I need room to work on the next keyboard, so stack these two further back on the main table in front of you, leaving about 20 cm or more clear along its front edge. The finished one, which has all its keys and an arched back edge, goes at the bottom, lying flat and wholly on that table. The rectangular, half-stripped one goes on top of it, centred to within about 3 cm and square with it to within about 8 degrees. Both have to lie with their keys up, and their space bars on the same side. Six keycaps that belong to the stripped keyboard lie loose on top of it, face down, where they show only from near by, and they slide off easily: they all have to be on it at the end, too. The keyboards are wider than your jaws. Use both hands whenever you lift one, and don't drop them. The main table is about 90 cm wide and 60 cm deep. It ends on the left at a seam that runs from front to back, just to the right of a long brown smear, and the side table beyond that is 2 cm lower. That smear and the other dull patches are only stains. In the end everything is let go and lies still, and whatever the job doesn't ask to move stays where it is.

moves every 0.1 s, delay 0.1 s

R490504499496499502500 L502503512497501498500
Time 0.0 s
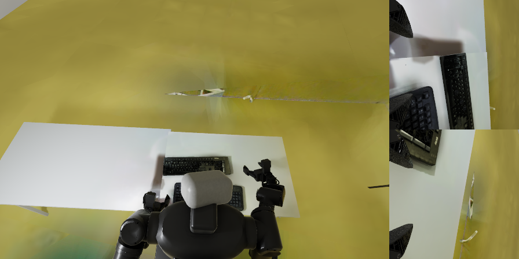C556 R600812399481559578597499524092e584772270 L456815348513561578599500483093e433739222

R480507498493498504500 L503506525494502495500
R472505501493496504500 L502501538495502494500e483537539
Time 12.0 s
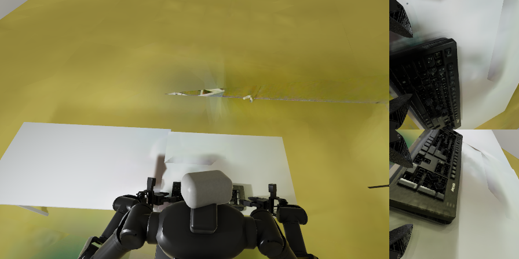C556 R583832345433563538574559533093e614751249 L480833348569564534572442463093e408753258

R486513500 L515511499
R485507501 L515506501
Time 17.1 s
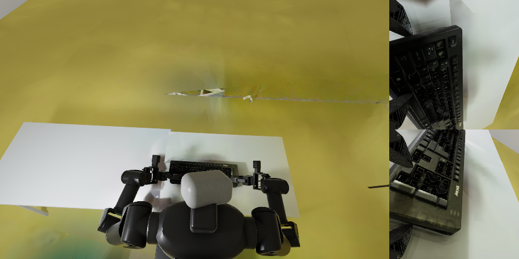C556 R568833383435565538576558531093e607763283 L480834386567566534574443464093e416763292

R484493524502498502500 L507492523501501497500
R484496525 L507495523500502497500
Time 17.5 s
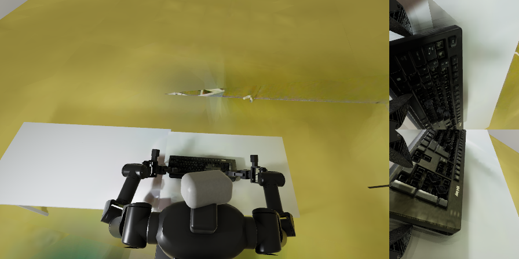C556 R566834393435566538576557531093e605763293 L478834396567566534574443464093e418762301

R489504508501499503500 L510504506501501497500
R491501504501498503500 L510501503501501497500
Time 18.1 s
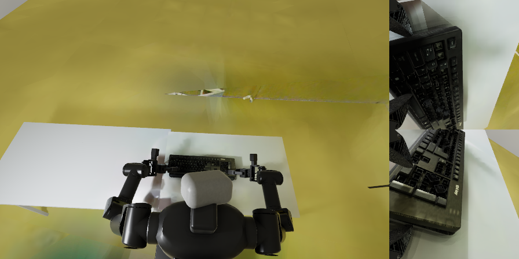C556 R566837395433564538574559533093e604762297 L478837398569564534572441464093e419761304

R517497501 L485495502
R520495501 L480494501
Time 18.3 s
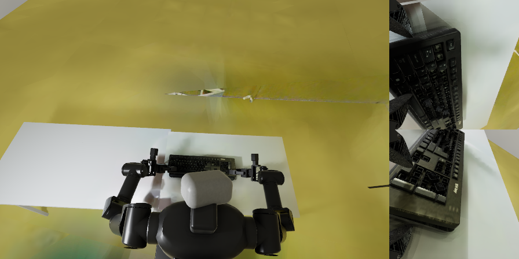C556 R568836395432563538574559533093e605761297 L476837398570564534572441463093e418761304

R517484499 L482483499
R512474497 L487475496
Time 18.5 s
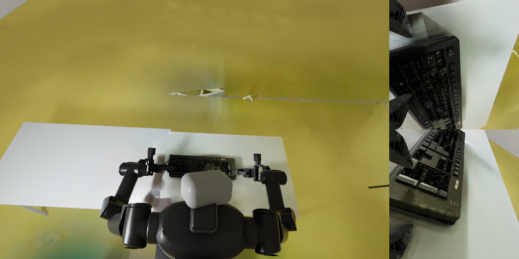C556 R572835395432564537574559533093e607760297 L472835398570564534572441463093e416759304

R507468494 L493468493
R505467490 L496466490
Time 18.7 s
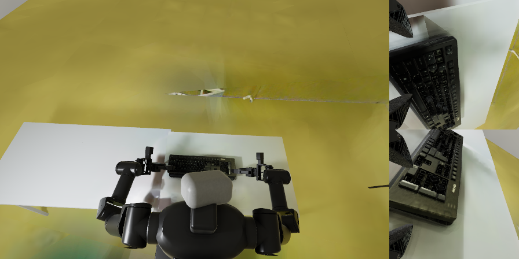C556 R574829394432563537574559533093e610759295 L470829397570564533572441463093e413758302

R503481494e501502490 L498480494
R502495500e496503497 L498494500
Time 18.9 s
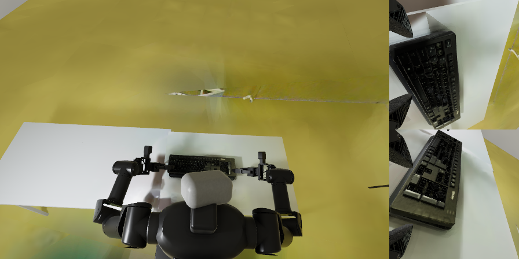C556 R575823392433564537574559533093e611759292 L469823395570563534572441463093e411757300

R498501500
hold
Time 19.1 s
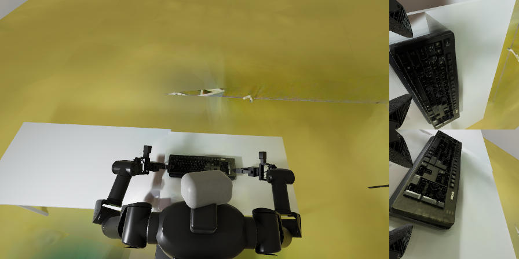C556 R575822392433564538574559533093e611759292 L469822395570563534572441463093e410757299

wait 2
R501487490 L498487490
R503474480 L496474480
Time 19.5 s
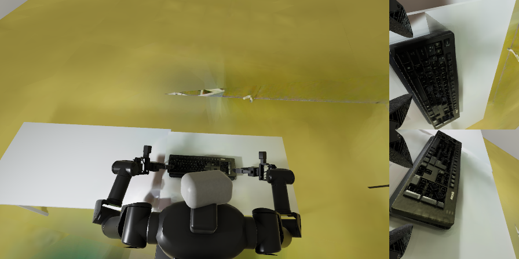C556 R574821391432564537574559533093e611759291 L469821394570563534572441463093e410757298

R508466471 L492466470
R509465463 L491464463
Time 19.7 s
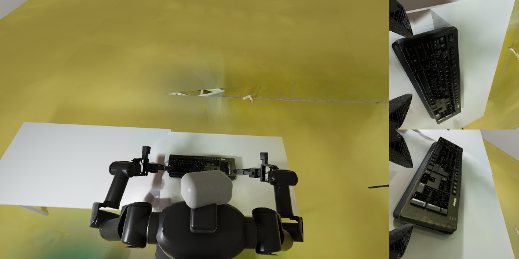C556 R575815386432563537573559533093e612759286 L468815389570563533572441463093e407756294

R507480477 L493479476
R504495494 L496494494
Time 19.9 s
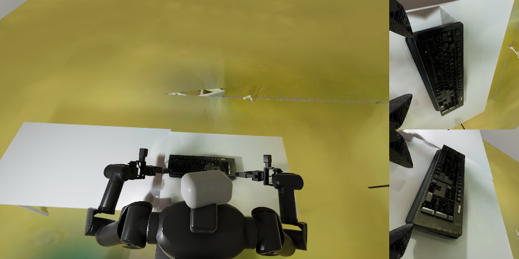C556 R576809379432563537574559533093e614759281 L467809382570563533572441463093e405755288

hold
hold
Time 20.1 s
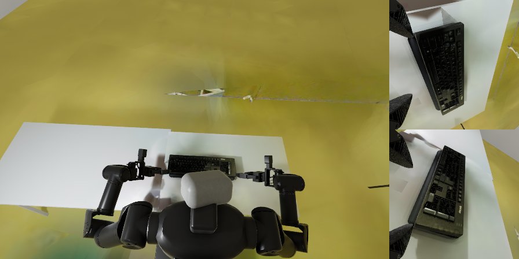C556 R576808378432563538574559533093e614759279 L466808381570563534572441463093e405755287

hold
hold
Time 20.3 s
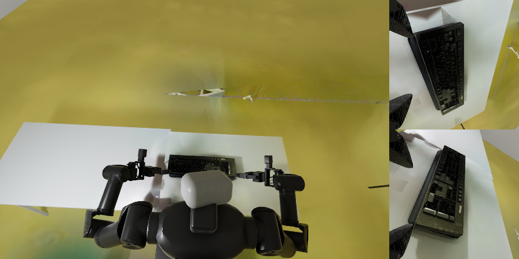C556 R576808378433563538574559533093e614759279 L466808381570563534572441463093e405755287

hold
hold
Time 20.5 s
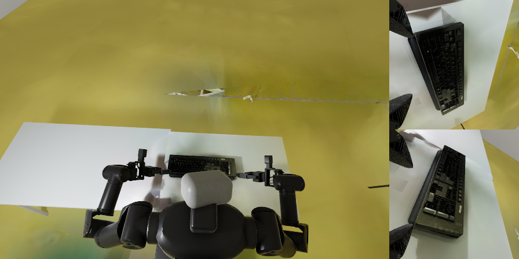C556 R577808378433564538574559533093e614759279 L466808381570563534572441463093e405755287

hold
hold
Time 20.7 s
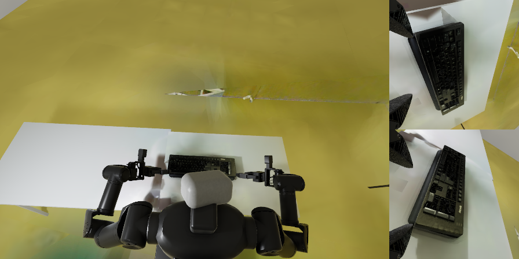C556 R577808378433564538574559533093e614759279 L466808381570563534572441463093e405755287

hold
hold
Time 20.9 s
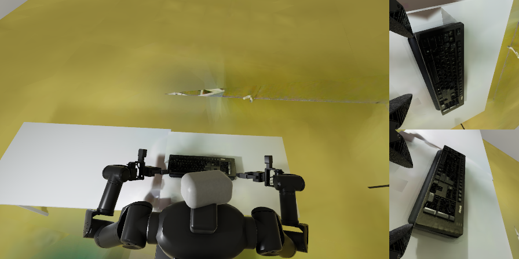C556 R577808378433564538574559533093e614759279 L466808381570563534572441463093e405755287

hold
hold
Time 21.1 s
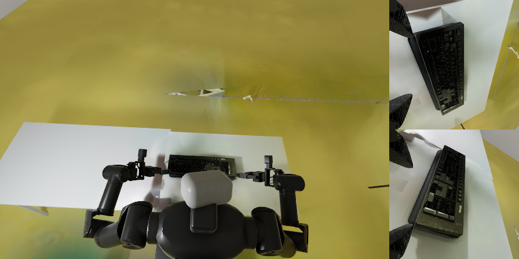C556 R577808378433564538574559533093e614759279 L466808381570563534572441463093e405755287

hold
hold
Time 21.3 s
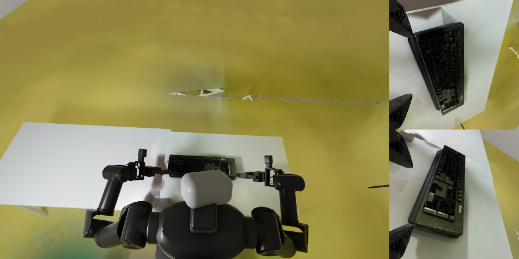C556 R577808378433564538574559533093e614759279 L466808381570563534572441463093e405755287

done
